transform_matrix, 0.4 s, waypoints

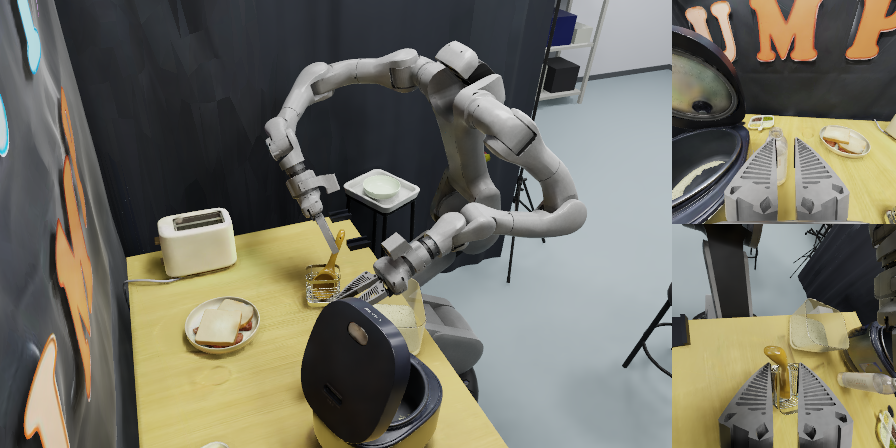R 372 34 157, -27 53 -81, 29 84 45, 47. L 457 341 219, 93 13 -34, 14 -99 -1, 32. Camera 813 1248 1123, -29 -77 -56, -94 35 0
right matrix: -0.920 0.286 -0.267 0.372 0.110 0.844 0.525 0.034 0.376 0.454 -0.808 0.157; gripper: 0.047
left matrix: 0.336 0.140 0.931 0.457 0.040 -0.990 0.135 0.341 0.941 -0.008 -0.339 0.219; gripper: 0.032

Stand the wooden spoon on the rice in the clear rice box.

right matrix: -0.919 0.288 -0.269 0.367 0.111 0.844 0.525 0.039 0.379 0.452 -0.808 0.145; gripper: 0.005
left matrix: 0.338 0.140 0.931 0.457 0.039 -0.990 0.135 0.341 0.940 -0.009 -0.340 0.219; gripper: 0.034
